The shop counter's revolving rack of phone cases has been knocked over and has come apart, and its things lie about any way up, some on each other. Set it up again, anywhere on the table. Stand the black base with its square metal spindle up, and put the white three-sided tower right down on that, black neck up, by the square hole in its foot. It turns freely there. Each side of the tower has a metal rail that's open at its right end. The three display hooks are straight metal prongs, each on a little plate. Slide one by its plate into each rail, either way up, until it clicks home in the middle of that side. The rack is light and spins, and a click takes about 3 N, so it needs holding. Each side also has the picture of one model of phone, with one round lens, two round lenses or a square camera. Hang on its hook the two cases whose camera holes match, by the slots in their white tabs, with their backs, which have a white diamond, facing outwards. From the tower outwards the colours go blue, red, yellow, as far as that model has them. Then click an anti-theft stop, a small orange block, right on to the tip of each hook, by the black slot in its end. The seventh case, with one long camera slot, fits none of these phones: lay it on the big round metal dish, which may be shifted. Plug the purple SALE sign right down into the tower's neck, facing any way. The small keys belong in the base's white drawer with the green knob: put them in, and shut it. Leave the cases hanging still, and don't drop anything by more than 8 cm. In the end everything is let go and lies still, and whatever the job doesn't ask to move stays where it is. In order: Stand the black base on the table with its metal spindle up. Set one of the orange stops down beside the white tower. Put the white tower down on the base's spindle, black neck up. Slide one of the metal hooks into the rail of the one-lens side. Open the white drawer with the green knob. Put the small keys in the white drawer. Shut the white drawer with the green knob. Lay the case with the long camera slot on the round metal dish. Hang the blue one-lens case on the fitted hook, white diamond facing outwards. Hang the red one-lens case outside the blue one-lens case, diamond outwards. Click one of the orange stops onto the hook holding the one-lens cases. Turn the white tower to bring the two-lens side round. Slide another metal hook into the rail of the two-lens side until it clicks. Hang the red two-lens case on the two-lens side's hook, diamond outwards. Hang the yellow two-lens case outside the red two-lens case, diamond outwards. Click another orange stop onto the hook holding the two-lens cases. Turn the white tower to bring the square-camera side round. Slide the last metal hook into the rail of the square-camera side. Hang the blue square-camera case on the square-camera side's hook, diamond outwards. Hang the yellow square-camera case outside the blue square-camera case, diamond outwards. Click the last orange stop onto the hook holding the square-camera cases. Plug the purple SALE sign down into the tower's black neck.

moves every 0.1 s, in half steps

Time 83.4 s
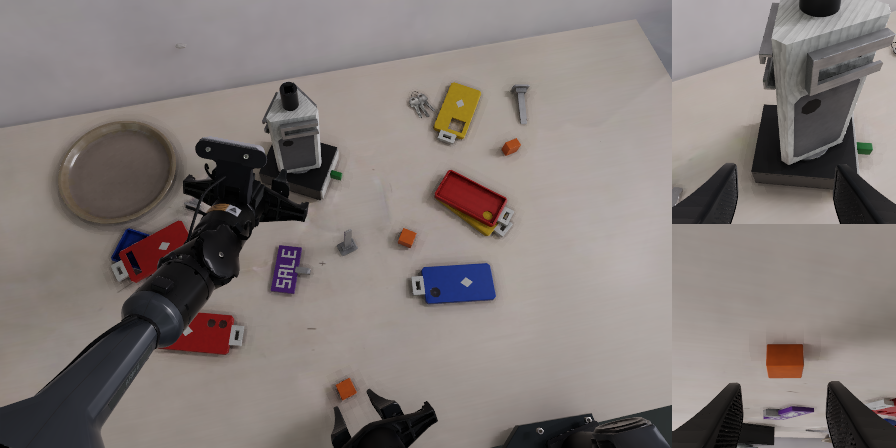C567 R506683254471575559411501455044 L475660334520559578596503473052

L445574468454520505500
L459550479469514504500
L452546486468510506500
L441552488466508507500
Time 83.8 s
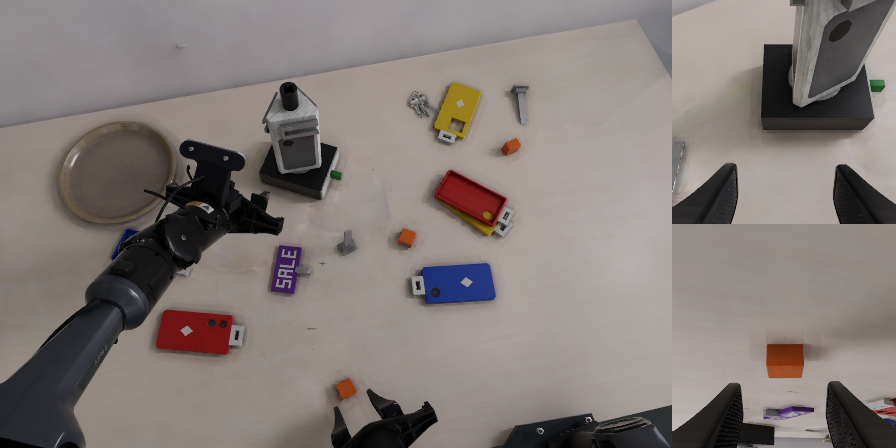C567 R506683254471575559411501455044 L468668330525573564593500464052

L443548490468504506500
L434546494467502510500
L427544499467500510500
L422542502467498512500
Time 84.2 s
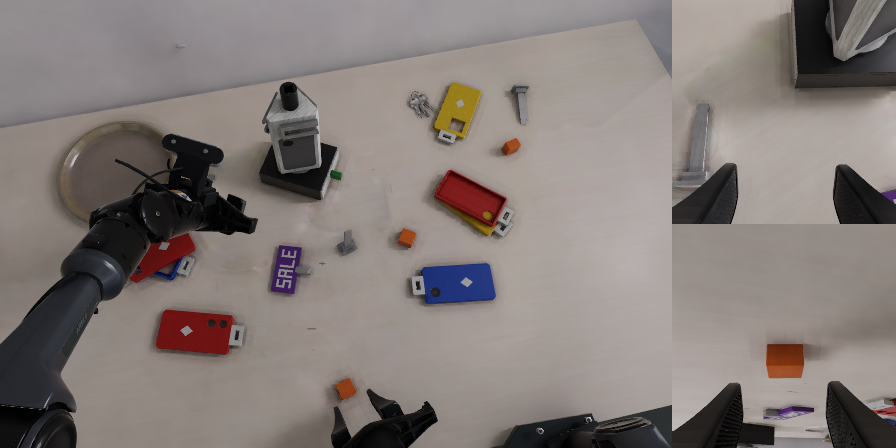C567 R506683254471575559411501455044 L457675330522584549593498462052

L441534500476498507500
L449528500480496506500
L453524502484494507500
L452522504484494507500
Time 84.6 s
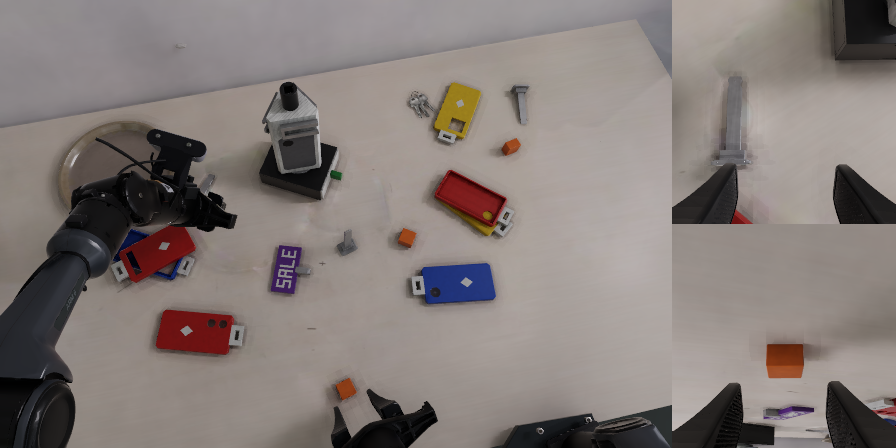C567 R506683254471575559411501455044 L449678330517590541593499463052

L454520503487494505500
L463518502489494504500
L469516502491496504500
L473514501491496502500
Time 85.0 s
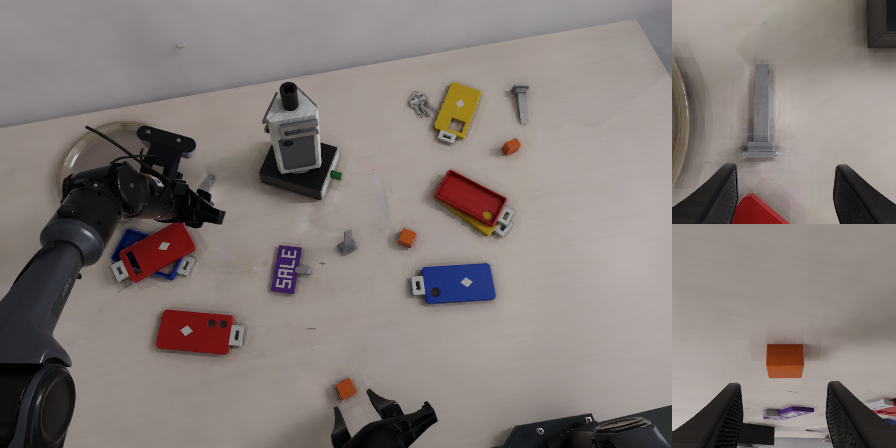C567 R506683254471575559411501455044 L444680331514592537594500465052

L474514499491496502500
L474512499491496502500
L473514501491496502500
L478512499494496501500
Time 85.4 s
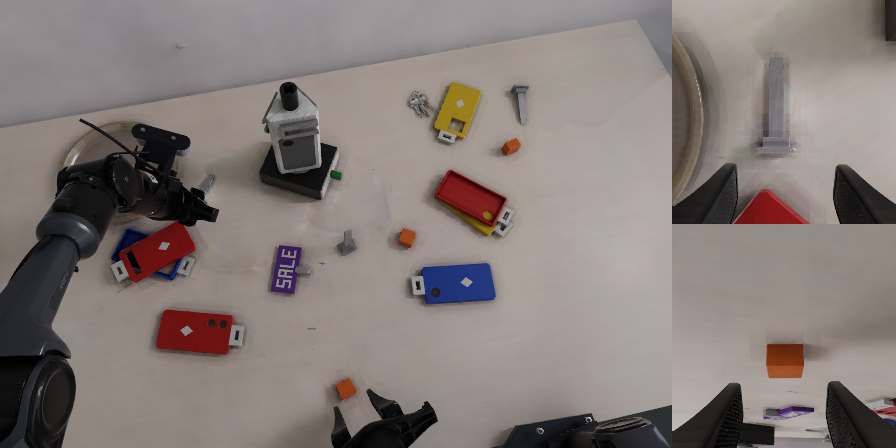C567 R506683254471575559411501455044 L442681332513593534594500465052

L484510499
L488510498
L492508498
L492508498
L492508498
